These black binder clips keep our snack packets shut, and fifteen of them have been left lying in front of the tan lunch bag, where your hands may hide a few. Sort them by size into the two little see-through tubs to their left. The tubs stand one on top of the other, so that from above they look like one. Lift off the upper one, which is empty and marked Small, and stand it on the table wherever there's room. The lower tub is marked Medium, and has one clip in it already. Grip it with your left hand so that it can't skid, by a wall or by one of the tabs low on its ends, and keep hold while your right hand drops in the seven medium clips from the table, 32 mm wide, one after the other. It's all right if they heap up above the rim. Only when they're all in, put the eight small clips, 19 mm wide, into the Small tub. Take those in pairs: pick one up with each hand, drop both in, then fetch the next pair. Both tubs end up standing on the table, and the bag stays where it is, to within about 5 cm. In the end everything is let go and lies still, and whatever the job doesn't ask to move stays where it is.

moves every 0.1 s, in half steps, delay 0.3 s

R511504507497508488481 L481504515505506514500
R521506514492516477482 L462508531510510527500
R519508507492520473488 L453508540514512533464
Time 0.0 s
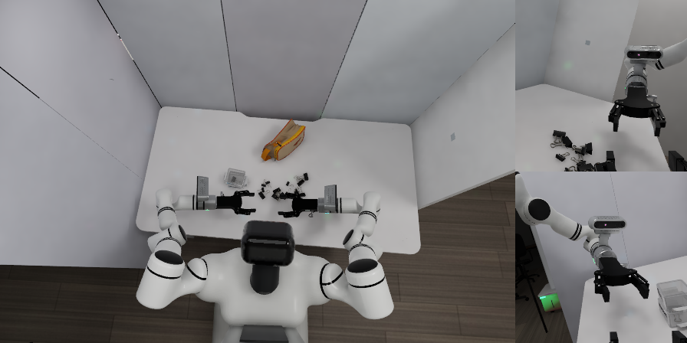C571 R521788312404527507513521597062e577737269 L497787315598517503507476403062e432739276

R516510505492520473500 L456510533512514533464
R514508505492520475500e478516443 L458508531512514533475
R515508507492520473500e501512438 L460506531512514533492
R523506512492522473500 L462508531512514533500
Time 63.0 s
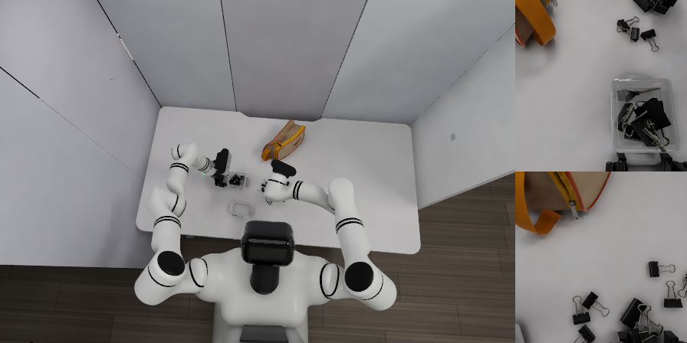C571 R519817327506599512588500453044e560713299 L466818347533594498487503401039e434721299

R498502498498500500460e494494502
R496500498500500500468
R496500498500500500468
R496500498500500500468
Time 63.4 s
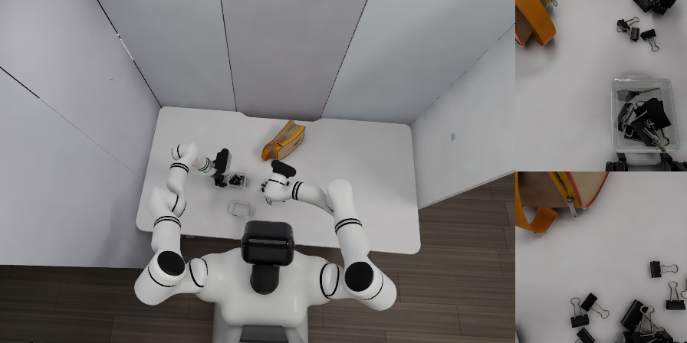C571 R520819327506599511588500453033e559714298 L466818347533594498487503401039e434721299

R488474503
R482448505
R458434523
R438434535
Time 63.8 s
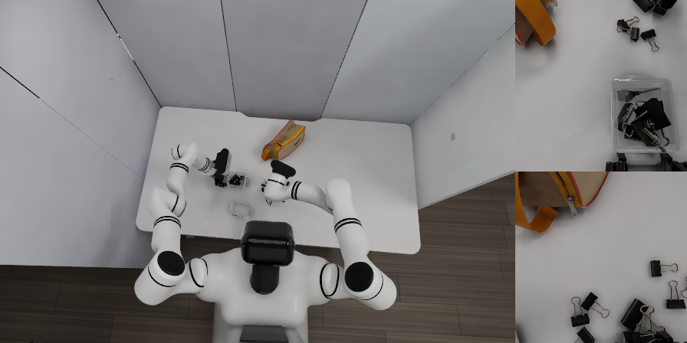C571 R519818327506599511588499453033e557713299 L466818347533594498487503401039e434721299

R451460520
R482488499
hold
hold
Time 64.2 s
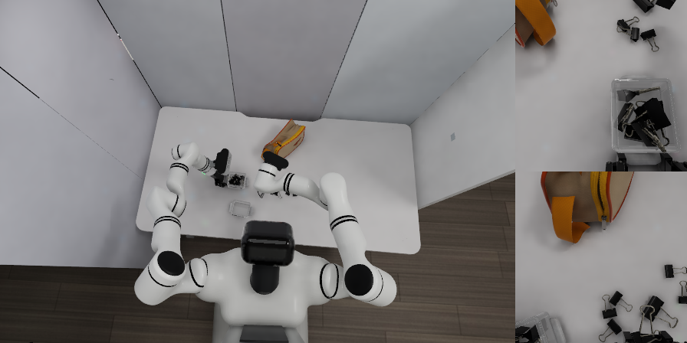C571 R510806331506599511588500453033e552707302 L466818347533594498487503401039e434721299

hold
R478498508505490510490
R455494515510480521490
R451494522512476527490
R459494521512476525490
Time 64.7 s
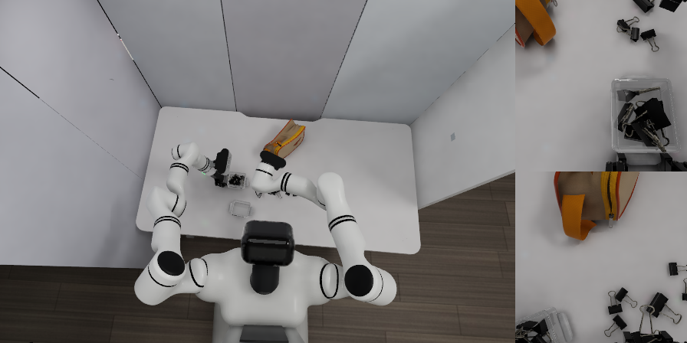C571 R508805331505599512589501455033e551706302 L466818347533594498487503401039e434721299

R463496519512476525490
R461496519512476525490
R463496519512478525490
R461494517512478525490
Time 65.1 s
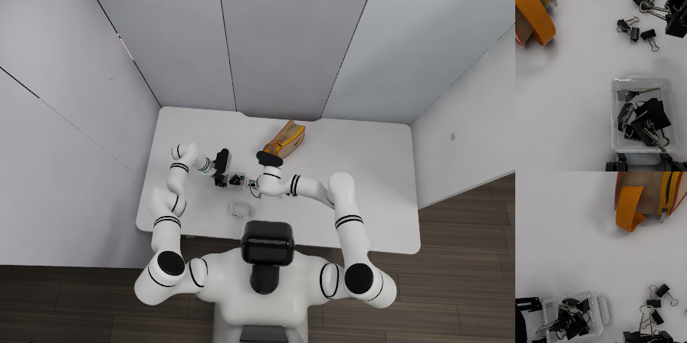C571 R498804334484597518594520472033e559708302 L466818347533594498487503401039e434721299

R465496517510478523490
R467498514508482522490
R475498512505488518490
R478500508505492514490
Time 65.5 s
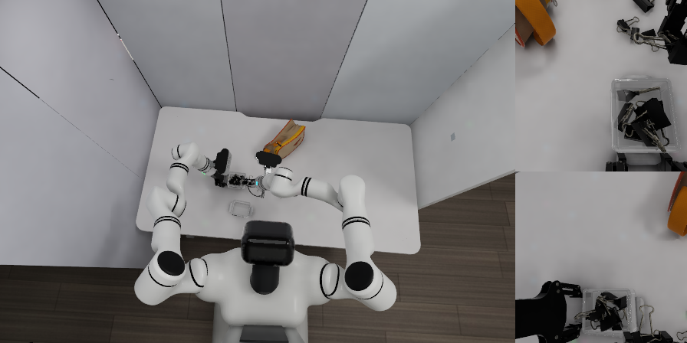C571 R490803338464591522592538492033e566711300 L466818347533594498487503401039e434721299

R480502507505494510490
R482504503503494508490
R484504503501494508490
R488504503501494508490
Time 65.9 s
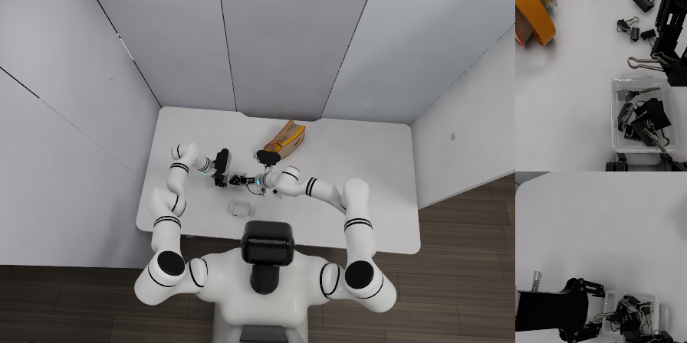C571 R485803340452585522588548503033e569714298 L466818347533594498487503401039e434721299

R488502503503496508490
R488502501502498506490
R492502501500498504514
R496504500500500502508
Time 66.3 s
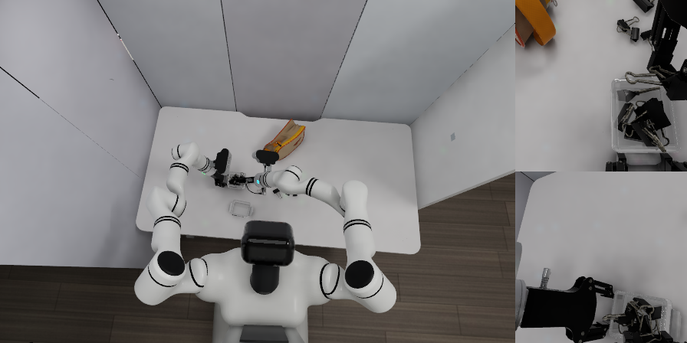C571 R482804341447582521585552509033e568715297 L466818347533594498487503401039e434721299

R498502502498502502506
hold
hold
hold
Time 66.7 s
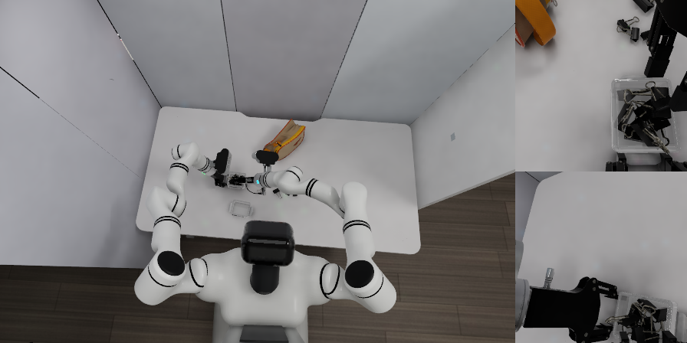C571 R481804341445581521584554510040e568716296 L466818347533594498487503401039e434721299

hold
R519478491501494488504
R539454483502486478500
R561466489506482473500
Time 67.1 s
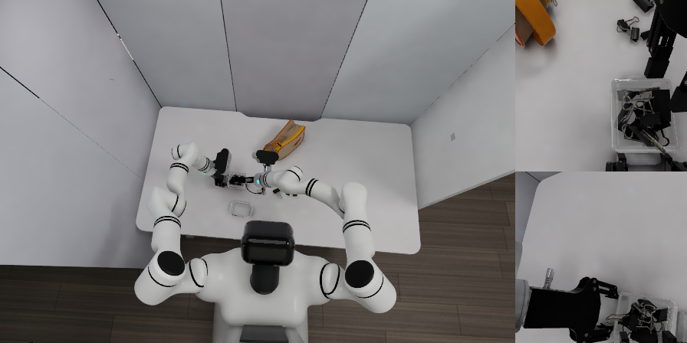C571 R481804341445581520583554510040e568716297 L466818347533594498487503401039e434721299

R575496488504484474500
R563508485501488480500
R557506486501488480500
R565510479502486476500
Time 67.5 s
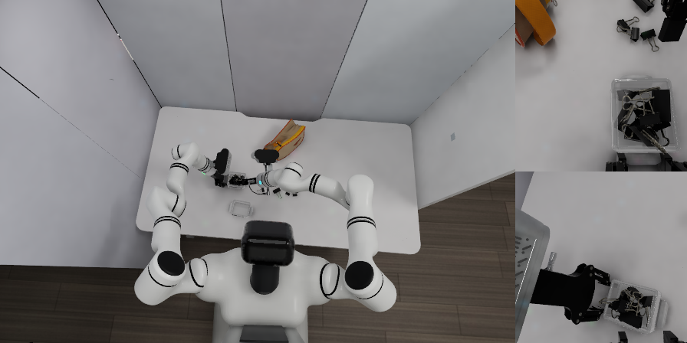C571 R489799337455588516589542518043e571709300 L466818347533594498487503401039e434721299

R549506486503488480500e508496499
R551506488503488480500e508498499
R563512477500486476500
R553512480501490480500
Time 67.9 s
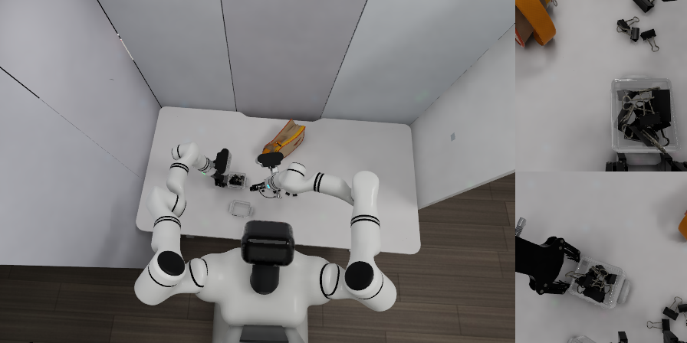C571 R501801332468594513592528526043e574705302 L466818347533594498487503401039e434721299

R547506488503490484500
R549508484501488484500
R549508488501490484500
R537504491501492488500
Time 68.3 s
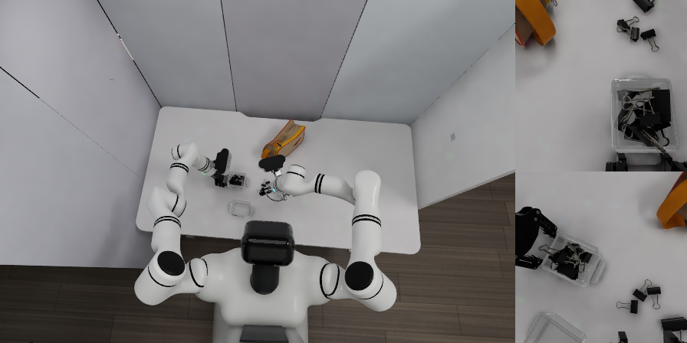C571 R511803328480597512593515534043e575704302 L466818347533594498487503401039e434721299

R520500497502496494500
R518502499502498494500
R520502495502496494500
R520502495500496494500e508506495
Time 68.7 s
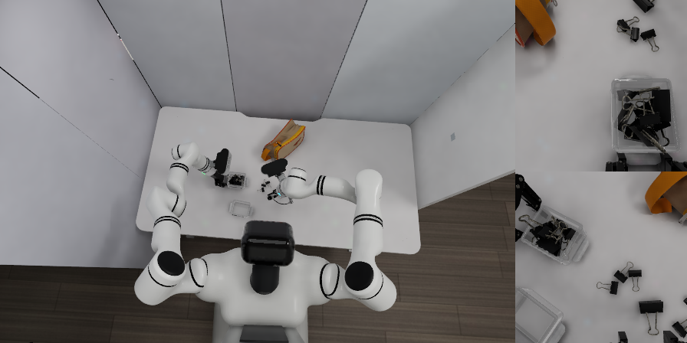C571 R519805325488599511591507540043e576702302 L466818347533594498487503401039e434721299

R516502497e506508496
R516504495500498496500
R514504495
R514502499502498496500
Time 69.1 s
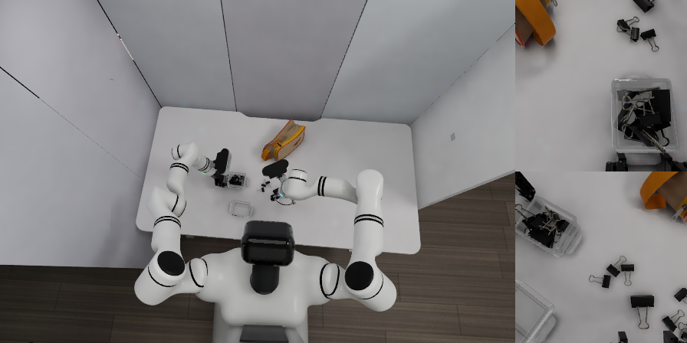C571 R522805325492599511591503542043e577702302 L466818347533594498487503401039e434721299

R514502497
R510502497500498496500
R508500499
hold
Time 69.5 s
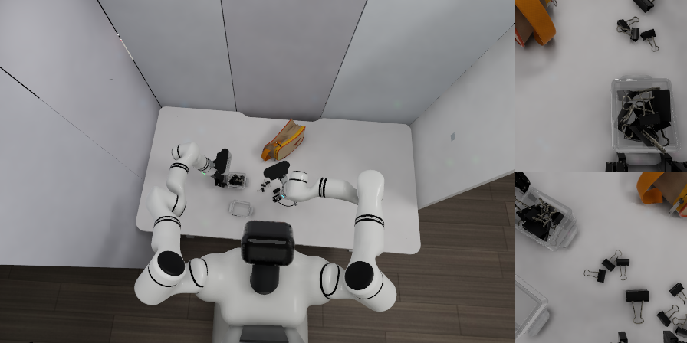C571 R525806324494599511590501543043e578703302 L466818347533594498487503401039e434721299

hold
hold
hold
R490514525
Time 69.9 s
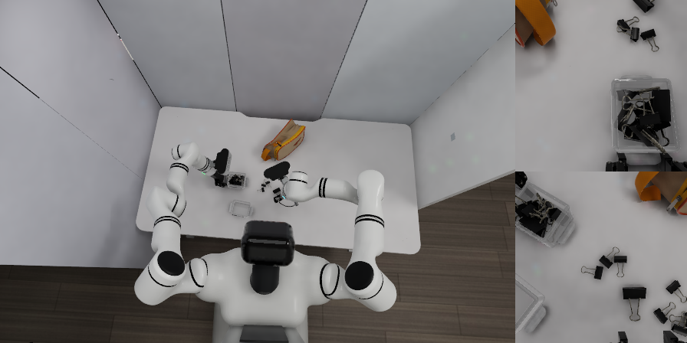C571 R526806323495599511590500544043e577703302 L466818347533594498487503401039e434721299

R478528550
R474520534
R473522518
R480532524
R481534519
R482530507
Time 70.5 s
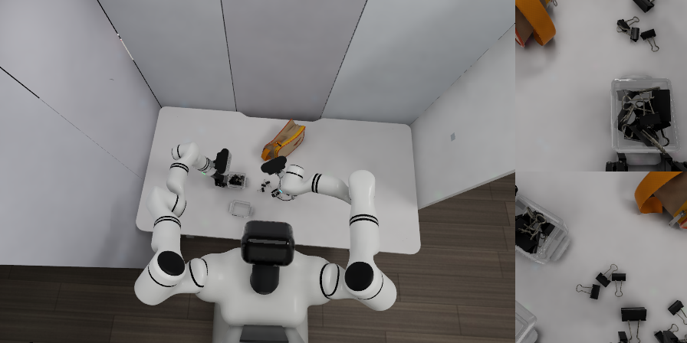C571 R523810331496599511590499544043e572705302 L466818347533594498487503401039e434721299

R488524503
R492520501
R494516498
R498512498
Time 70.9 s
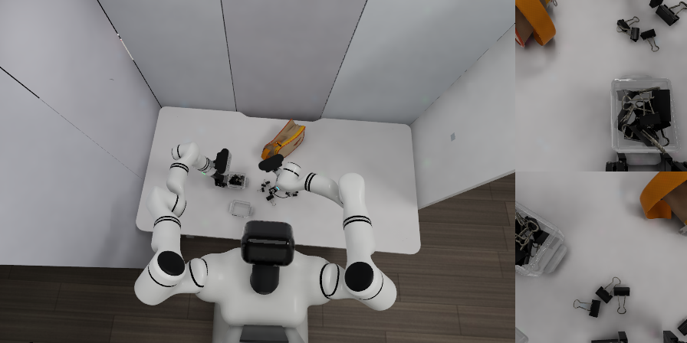C571 R521816334496599511590499544043e566709301 L466818347533594498487503401039e434721299

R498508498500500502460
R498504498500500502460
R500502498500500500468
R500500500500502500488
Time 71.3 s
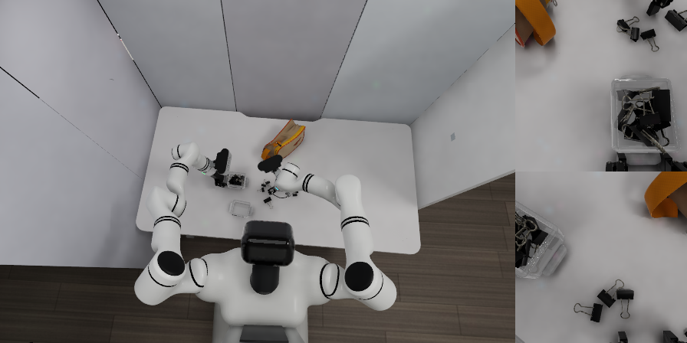C571 R521818335495599511590499544037e565710301 L466818347533594498487503401039e434721299

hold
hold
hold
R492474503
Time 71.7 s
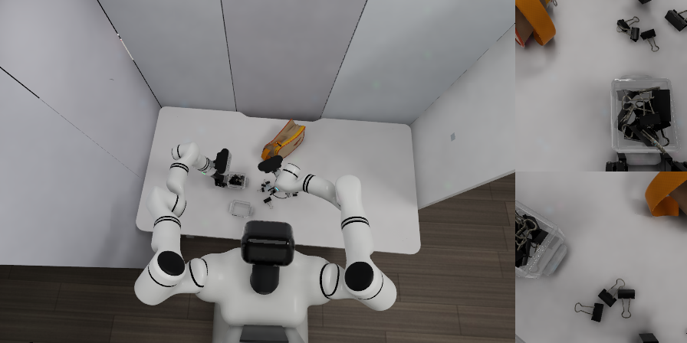C571 R520819334495599511590500543000e565710301 L466818347533594498487503401039e434721299

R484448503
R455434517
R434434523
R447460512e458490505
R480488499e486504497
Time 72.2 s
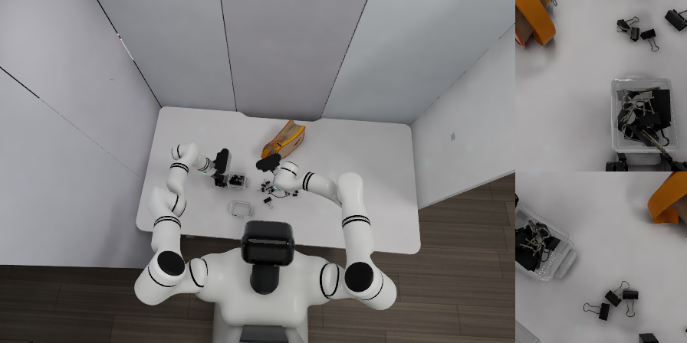C571 R518812335495599511590500543000e564707302 L466818347533594498487503401039e434721299

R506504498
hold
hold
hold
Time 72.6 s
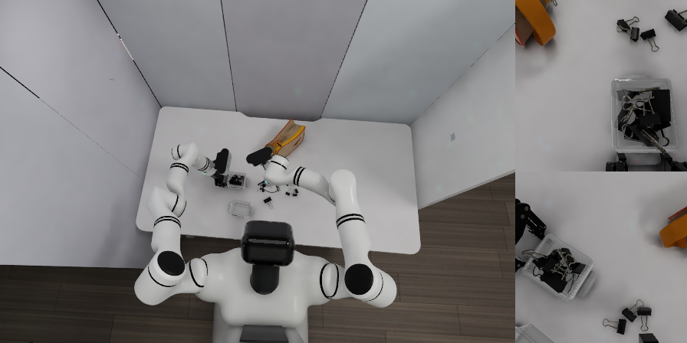C571 R510806337495599511590500543000e559705303 L466818347533594498487503401039e434721299

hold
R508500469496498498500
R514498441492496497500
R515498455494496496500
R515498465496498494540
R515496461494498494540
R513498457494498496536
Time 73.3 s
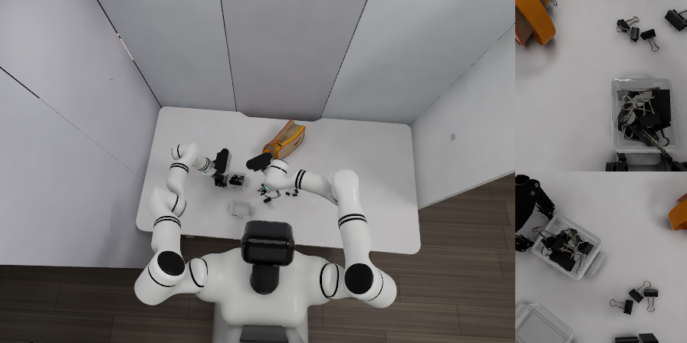C571 R511806330496600507589501545000e561705303 L466818347533594498487503401039e434721299

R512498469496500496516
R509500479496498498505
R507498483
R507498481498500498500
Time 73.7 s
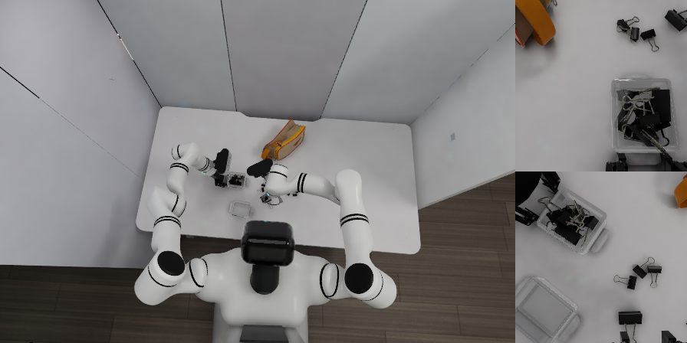C571 R513805322498600504589500546041e563705303 L466818347533594498487503401039e434721299

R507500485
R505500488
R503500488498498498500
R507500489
